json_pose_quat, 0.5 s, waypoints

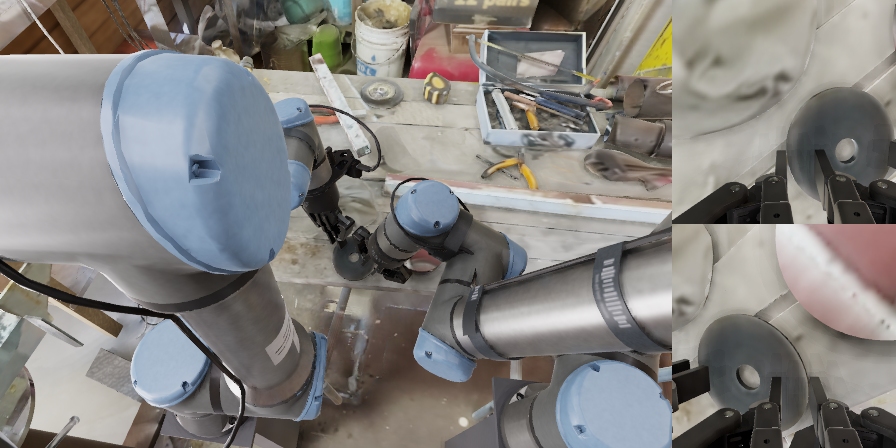R 270 30 26, 18 26 -95, -54 -78 -31, 21. L 323 107 24, -18 -24 -95, -55 -78 30, 21. Camera -114 9 764, 54 12 -83, 13 -99 -6
{"right": {"position": [0.270, 0.030, 0.026], "rotation": [0.151, -0.942, 0.295, -0.049], "gripper": 0.021}, "left": {"position": [0.323, 0.107, 0.024], "rotation": [0.143, 0.943, -0.296, -0.048], "gripper": 0.021}}

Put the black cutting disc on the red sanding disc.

{"right": {"position": [0.270, 0.031, 0.020], "rotation": [0.150, -0.943, 0.294, -0.049]}, "left": {"position": [0.323, 0.105, 0.020], "rotation": [0.142, 0.943, -0.297, -0.048]}}
